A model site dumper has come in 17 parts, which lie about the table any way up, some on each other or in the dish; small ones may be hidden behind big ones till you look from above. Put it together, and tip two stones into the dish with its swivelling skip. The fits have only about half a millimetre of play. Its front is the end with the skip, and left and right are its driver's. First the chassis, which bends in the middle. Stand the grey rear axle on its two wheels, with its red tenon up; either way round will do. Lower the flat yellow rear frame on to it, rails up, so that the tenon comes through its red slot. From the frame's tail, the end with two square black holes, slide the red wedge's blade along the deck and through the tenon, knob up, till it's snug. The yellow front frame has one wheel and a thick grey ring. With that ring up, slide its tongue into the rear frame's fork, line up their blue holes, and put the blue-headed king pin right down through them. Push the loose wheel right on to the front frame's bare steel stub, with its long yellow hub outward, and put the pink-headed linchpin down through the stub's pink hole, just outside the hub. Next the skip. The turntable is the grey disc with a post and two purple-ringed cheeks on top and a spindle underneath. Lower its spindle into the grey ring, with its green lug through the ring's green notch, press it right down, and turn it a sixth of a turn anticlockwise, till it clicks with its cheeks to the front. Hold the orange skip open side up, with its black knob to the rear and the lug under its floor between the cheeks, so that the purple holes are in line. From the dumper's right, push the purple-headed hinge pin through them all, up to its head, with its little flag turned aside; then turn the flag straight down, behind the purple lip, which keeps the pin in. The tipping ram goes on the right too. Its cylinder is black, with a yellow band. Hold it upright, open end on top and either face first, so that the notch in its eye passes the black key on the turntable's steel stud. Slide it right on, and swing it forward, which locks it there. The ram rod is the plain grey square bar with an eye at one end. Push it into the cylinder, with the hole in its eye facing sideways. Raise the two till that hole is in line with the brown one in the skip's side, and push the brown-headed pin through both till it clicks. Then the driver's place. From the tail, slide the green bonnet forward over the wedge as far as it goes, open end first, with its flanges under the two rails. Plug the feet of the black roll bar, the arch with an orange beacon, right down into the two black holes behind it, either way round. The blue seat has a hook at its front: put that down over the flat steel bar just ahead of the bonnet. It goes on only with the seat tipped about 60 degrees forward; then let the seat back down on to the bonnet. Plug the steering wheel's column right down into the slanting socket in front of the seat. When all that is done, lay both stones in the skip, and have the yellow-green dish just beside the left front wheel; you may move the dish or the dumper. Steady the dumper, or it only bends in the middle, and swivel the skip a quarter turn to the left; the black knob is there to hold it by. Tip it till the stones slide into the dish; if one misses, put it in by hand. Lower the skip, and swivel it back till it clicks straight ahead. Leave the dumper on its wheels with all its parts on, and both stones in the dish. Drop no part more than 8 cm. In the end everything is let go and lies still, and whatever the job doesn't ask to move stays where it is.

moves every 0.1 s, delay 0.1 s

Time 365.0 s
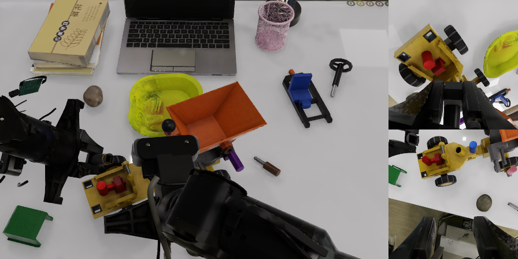C555 R487630304473589537596521520041 L460647334541588526516465592017

R485497508513501504500 L532505469486494482490
R486496509513500504500 L534508467484493480490
R489494510511499503500 L530509473485494483490
R491493511510498502500 L529513476485492483490
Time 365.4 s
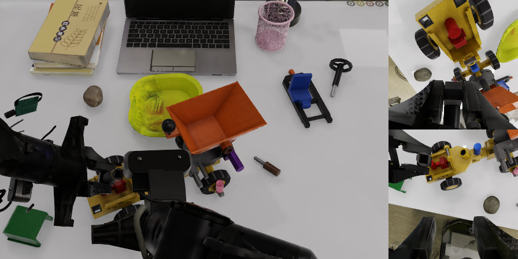C555 R484631302472586543596523517041 L467644324553582521507471595017

R493493512509498501500 L528517478486491483490
R494493512509498501500 L527520479485491483490
R494493512509498500500 L523520481486492485490
R494493512509497500500 L519518485487492487490
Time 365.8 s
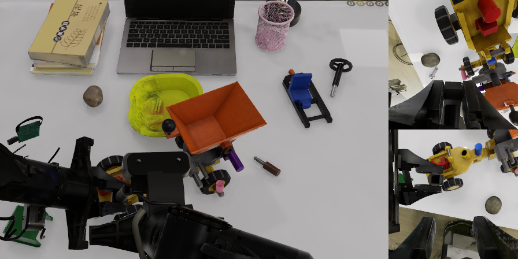C555 R484631302471585544596524517041 L473647317562576519497478597017

R495494510508497500500 L517517487488492489490
R497494508506498500500 L516516488488493490490
R499496505504499500500 L515515489488494491490
R500498503 L513514491488495492490
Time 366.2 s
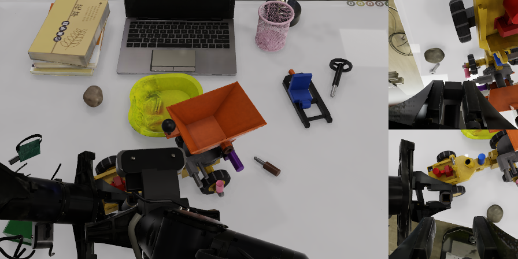C555 R482630304470582549595523521041 L475649314566572521490481598017

L512514491488495492490
L512514491488495493490
L512515490488495492490
L511513492489496493490
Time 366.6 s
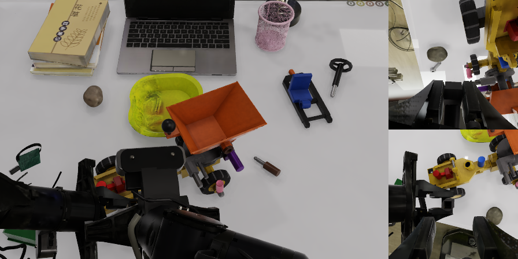C555 R482630305470581550595522521041 L476651312568570521486484598017

L510512493490496494490
L510510495490497495490
L510510495490497495490
L509510495489498495490
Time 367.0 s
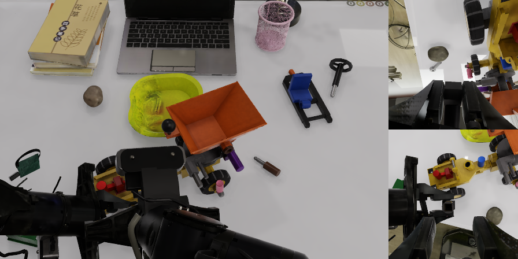C555 R482630305470581550595522521041 L476651311569569522484484598017

L509510495489498496490
L508509496490499496490
L507507496492499497490
L505503497495499498490
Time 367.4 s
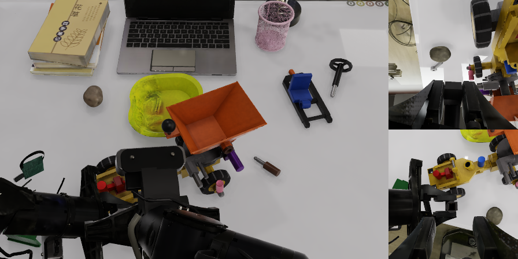C555 R482630305470581550595522521041 L477653311570569519482490598017

L502501498
L501500498
hold
hold
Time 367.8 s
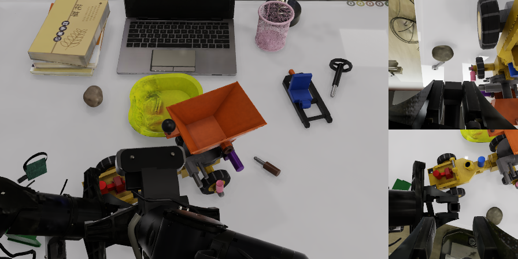C555 R482630305470581550595522521041 L478653310571568518481494598017

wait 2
R499503503
R498506506
R496511509
R496513511
